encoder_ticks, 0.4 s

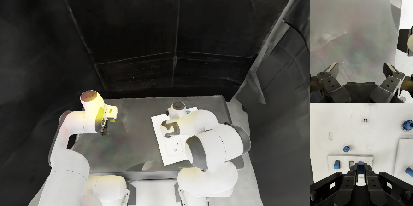R joints -12 0 23 -157 -1 156 -45, 385 -171 76, -1 -1 -100, 22 -97 0, 11. L joints 0 -41 -1 -153 1 112 45, 331 248 311, 1 2 -100, -100 3 -1, 85. Camera -85 -27 1222, 52 -1 -85, -5 -100 -2
1915,2048,2315,264,2037,3822,1532,11,2044,1577,2036,311,2055,3321,2563,85

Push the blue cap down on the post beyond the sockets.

1931,2052,2335,230,2043,3867,1583,0,2044,1577,2036,311,2055,3321,2563,85
